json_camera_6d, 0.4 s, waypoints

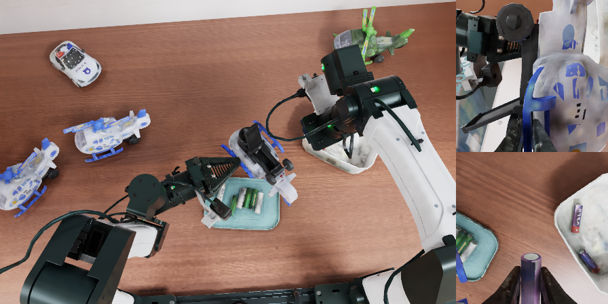R 177 -38 769, -16 15 97, 90 -39 21, 13. L 13 24 751, 91 -41 10, 3 31 95, 6. Camera 900, 0 -32 -95
{"right": {"position": [0.177, -0.038, 0.769], "rotation": [-0.413, -0.908, 0.073, 0.896, -0.390, 0.213], "gripper": 0.013}, "left": {"position": [0.013, 0.024, 0.751], "rotation": [0.420, 0.860, -0.289, 0.028, 0.306, 0.952], "gripper": 0.006}}

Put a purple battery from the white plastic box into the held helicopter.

{"right": {"position": [0.112, -0.026, 0.696], "rotation": [-0.542, -0.836, -0.088, 0.803, -0.546, 0.237], "gripper": 0.008}, "left": {"position": [0.013, 0.024, 0.751], "rotation": [0.420, 0.860, -0.289, 0.027, 0.306, 0.952], "gripper": 0.000}}
